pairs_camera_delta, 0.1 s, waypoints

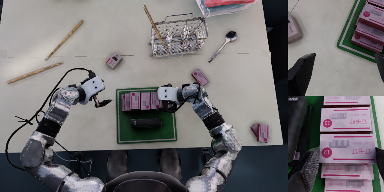R 55 17 831, -72 15 67, -1 -98 21, 68. L -143 -18 794, 63 -14 76, 42 89 -18, 78. Camera 863, 1 -21 -98

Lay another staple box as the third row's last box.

R: position x=+0 y=+2 z=+3 rotation rx=-0.7 ry=+0.0 rz=-0.4 grip=+13 | L: position x=+0 y=+0 z=+0 rotation rx=+0.0 ry=-0.1 rz=+0.5 grip=+1
